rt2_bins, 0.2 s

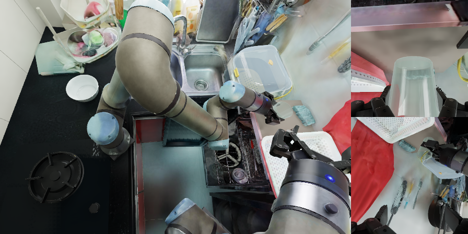R 290 -182 1080, 94 -4 -33, -7 94 -32, 87. L 565 -179 785, 60 -69 -41, 75 66 0, 69. Camera -2 2 1373, 35 19 -92, 68 -73 10

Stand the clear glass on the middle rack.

0 128 128 128 128 128 128 0 128 128 127 128 128 128 171
